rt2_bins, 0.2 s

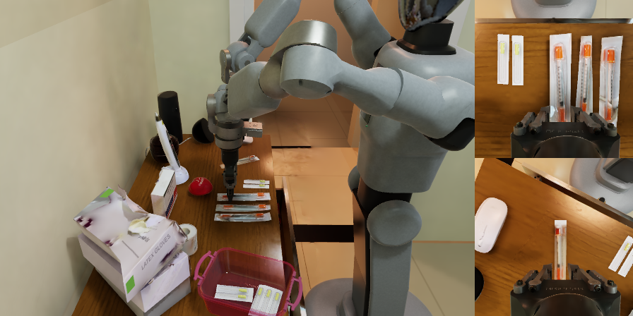R 438 -202 79, 1 2 -100, -42 91 2, 25. L 460 19 15, -1 0 -100, 2 100 0, 33. Camera 429 884 665, 1 -86 -51, -100 -1 0

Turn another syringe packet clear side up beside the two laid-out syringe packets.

0 127 129 127 128 128 128 195 127 128 127 128 128 128 255
